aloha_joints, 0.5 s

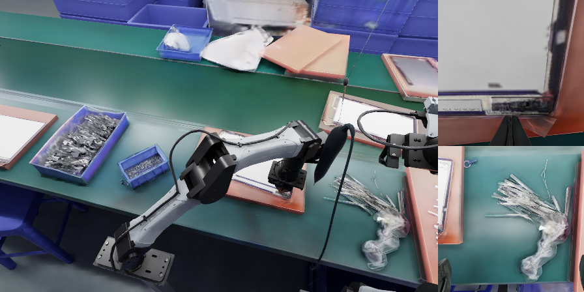R joints -12 77 98 -84 -5 -11, 274 -320 303, 45 0 -89, 2 -100 0, 98. L joints -52 143 133 -81 0 -43, 296 -96 54, -1 1 -100, -15 -99 -1, 2. Camera -121 3 719, 63 16 -76, 24 -97 0
[-0.900, 2.491, 2.321, -1.415, 0.005, -0.756, 0.02, -0.205, 1.344, 1.705, -1.470, -0.092, -0.196, 1.00]

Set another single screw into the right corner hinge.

[-0.900, 2.476, 2.271, -1.377, 0.005, -0.755, 0.00, -0.205, 1.344, 1.705, -1.470, -0.092, -0.196, 1.00]
